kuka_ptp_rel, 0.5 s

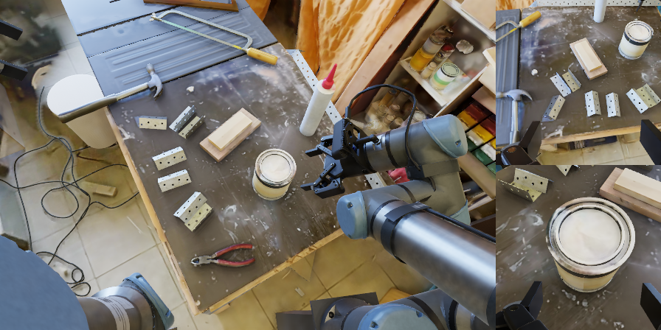R joints -84 -84 -147 -20 126 -59, 365 -218 117, 20 60 -77, 95 -32 0, 88. L joints -53 -86 -90 -111 53 117, 489 287 390, 17 -62 -77, -96 -27 0, 88. Camera 81 -4 760, 43 -11 -89, -12 -99 6

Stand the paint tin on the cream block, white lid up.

R: GRIP(87.3)
L: PTP_REL {A1 -18.81, A2 -6.70, A3 -11.37, A4 21.74, A5 -1.19, A6 -5.62}
